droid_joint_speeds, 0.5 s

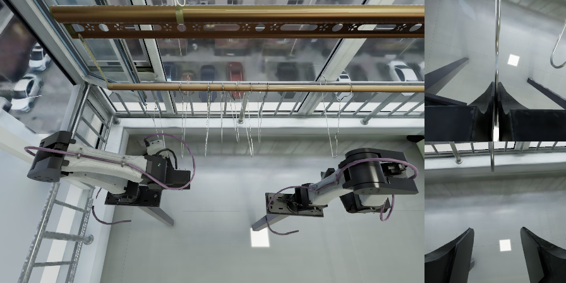R joints -91 93 21 -17 -65 -92, 138 -481 -2, 91 -2 -42, 0 -100 4, 60. L joints -86 65 32 -63 -40 -110, 93 179 58, 64 12 -76, 32 -94 12, 2. Camera -184 -8 857, 46 3 -89, 6 -100 0

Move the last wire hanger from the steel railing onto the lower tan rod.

[0.00, 0.00, 0.00, 0.00, 0.00, 0.00, 0.30, -0.06, -0.01, -0.04, -0.01, -0.20, 0.09, 1.00]
